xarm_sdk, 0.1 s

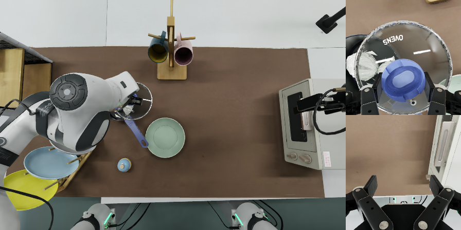R 519 -413 322, -13 -2 -99, -2 -100 2, 88. L 598 175 156, 18 -4 -98, -21 -98 0, 60. Camera 458 -4 749, 12 0 -99, -1 -100 0
right.set_servo_cartesian([518.9, -412.7, 322.0, 178.9, 7.6, -1.3])
right.set_gripper_position(850)
left.set_servo_cartesian([598.4, 174.7, 156.2, 179.9, -10.9, -11.9])
left.set_gripper_position(581)

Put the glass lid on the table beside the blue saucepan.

left.set_servo_cartesian([603.6, 135.7, 164.4, 179.9, -10.9, -12.7])
left.set_gripper_position(189)
